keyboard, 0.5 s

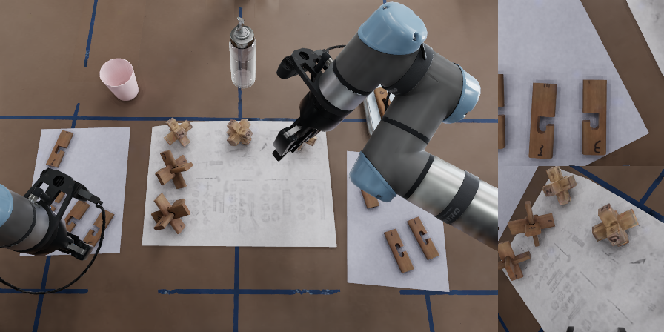R 76 669 278, -40 90 -20, 70 44 57, 42. L -340 745 107, 0 100 -1, 90 0 -43, 46. Camera 809, 1 94 34, 100 -1 0

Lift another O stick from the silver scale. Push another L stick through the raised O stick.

R> d132 f18 w58 i3 e13 l14 x1
